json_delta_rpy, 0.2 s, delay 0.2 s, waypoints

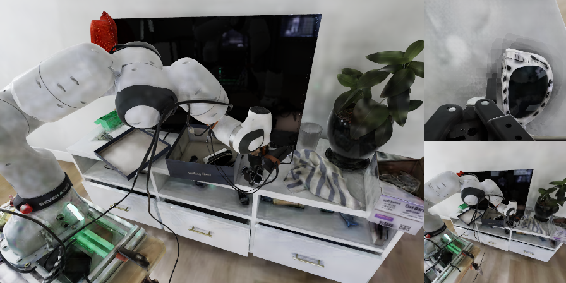R 538 -427 13, 3 0 -100, -96 27 -3, 60. Camera -148 -642 714, 70 43 -57, 49 -87 -6

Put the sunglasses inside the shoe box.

{"arm": {"position": {"x": 9.9, "y": -5.9, "z": -5.0}, "rotation": {"roll": -1.2, "pitch": -1.7, "yaw": 0.0}, "grip": 0.23}}
